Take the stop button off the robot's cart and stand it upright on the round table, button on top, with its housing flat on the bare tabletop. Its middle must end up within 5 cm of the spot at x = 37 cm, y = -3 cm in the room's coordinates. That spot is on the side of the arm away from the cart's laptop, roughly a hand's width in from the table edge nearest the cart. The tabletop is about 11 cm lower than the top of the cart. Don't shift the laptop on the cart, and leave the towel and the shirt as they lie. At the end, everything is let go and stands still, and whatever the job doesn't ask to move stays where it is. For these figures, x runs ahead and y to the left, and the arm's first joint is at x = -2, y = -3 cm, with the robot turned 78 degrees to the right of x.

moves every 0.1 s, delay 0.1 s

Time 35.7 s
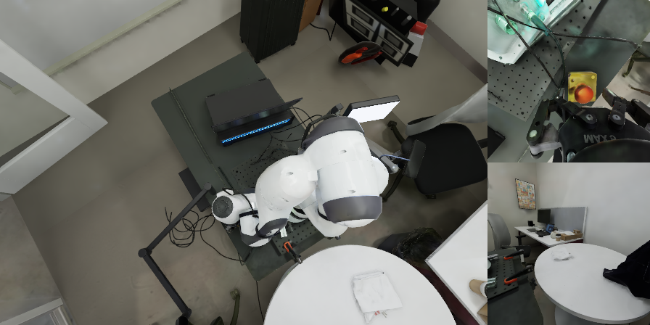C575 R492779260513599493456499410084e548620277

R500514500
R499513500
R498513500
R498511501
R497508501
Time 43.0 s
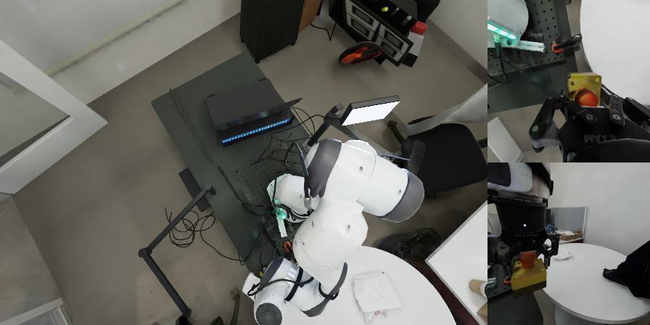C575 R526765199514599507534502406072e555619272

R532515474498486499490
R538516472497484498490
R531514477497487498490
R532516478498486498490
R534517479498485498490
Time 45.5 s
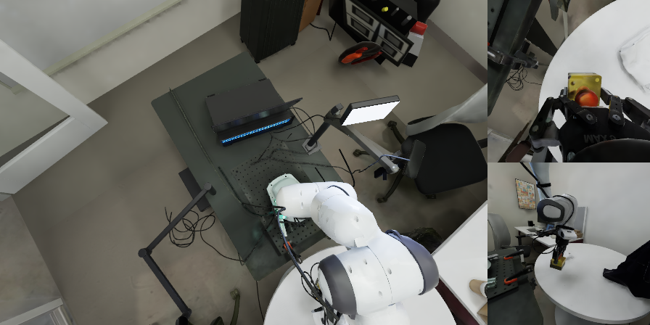C575 R585795180508599515589500455072e563633226

R507540497
R503541498
R500539498
R498533498
R497528498
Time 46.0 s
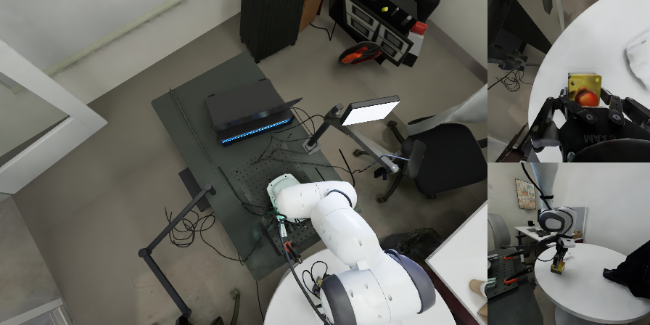C575 R588807180508598515589500455072e566641216

R496522499
R496518499
R496514500
R496511500
R496509501498500501514
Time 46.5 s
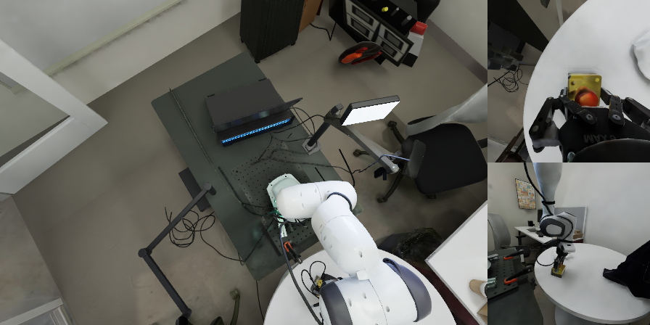C575 R589812179508598516589500455072e566645212

R496508501498500501513
R496506501498500501513
R496504502498500501506
R496499503
R496493503
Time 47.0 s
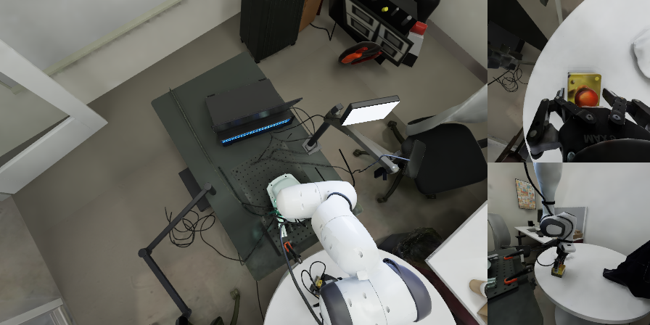C575 R588812179508599515589499455085e566645212

R496482502
R496472502
R495459504
R494450507
R493444509
R492442510
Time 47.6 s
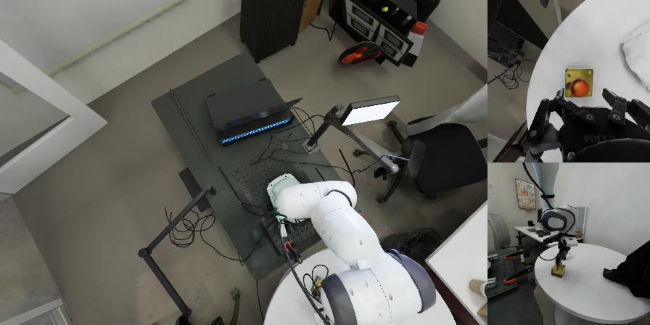C575 R589802175508599513589499455085e566639218

R492457511
R493473513
R495488514
R496497515
R497500513
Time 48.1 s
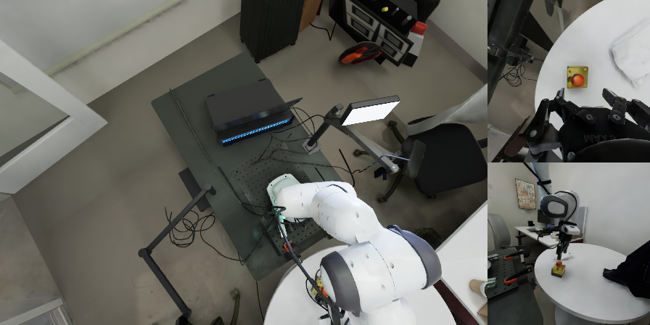C575 R588790175507599512590499456085e564631230

R497500511
R498499509
R499498505
R500498503
R500498501
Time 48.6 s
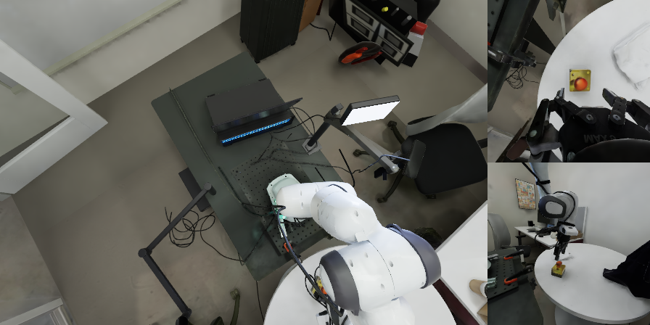C575 R587790178507599514589500454085e563630230

hold
hold
hold
hold
hold
hold
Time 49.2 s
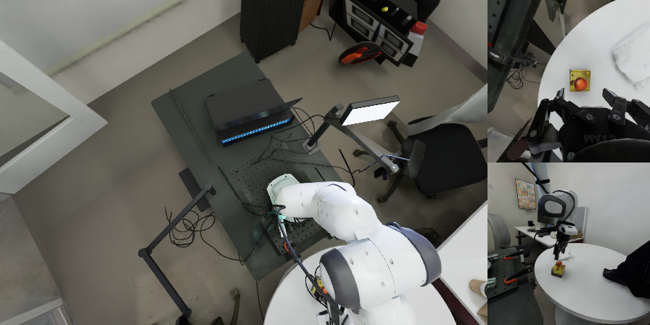C575 R587789178507599514589500454085e563630231

hold
hold
hold
hold
hold
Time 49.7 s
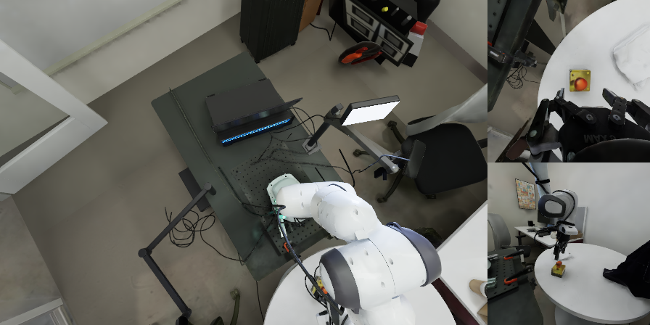C575 R587789178507599514589500455085e563630231

hold
hold
hold
hold
hold
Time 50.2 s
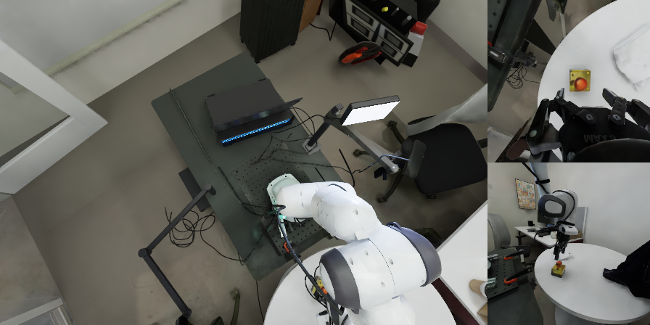C575 R587789178507599514589500455085e563630231

done
